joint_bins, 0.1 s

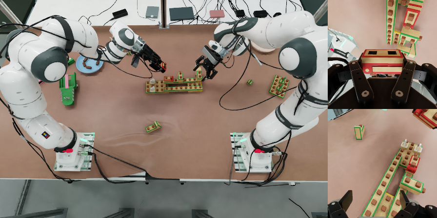R joints 19 10 2 -133 52 122 -135, 391 -214 144, -34 61 -72, 87 49 -1, 88. L joints -38 21 0 -113 -68 128 -91, 411 -5 198, -27 -70 -66, 93 -1 -38, 64. Camera -268 -27 1087, 42 2 -91, 0 -100 -2

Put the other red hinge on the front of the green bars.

129 129 128 129 129 128 135 252 128 128 128 128 128 128 128 70
